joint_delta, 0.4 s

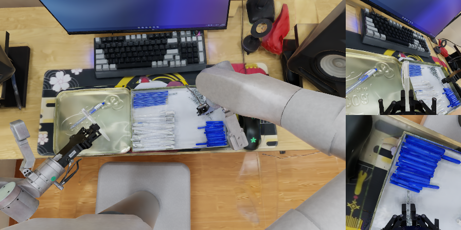R joints 95 53 -127 -100 -57 -50 28, 354 -281 25, 0 0 -100, -39 92 0, 8. L joints -52 63 123 -131 -82 -46 28, 293 66 93, 75 -56 -35, -24 -73 65, 6. Camera 164 -166 768, 23 0 -97, -2 -100 -1

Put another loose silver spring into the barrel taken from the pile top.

R475485497518483517486500 L500500500500500500500494
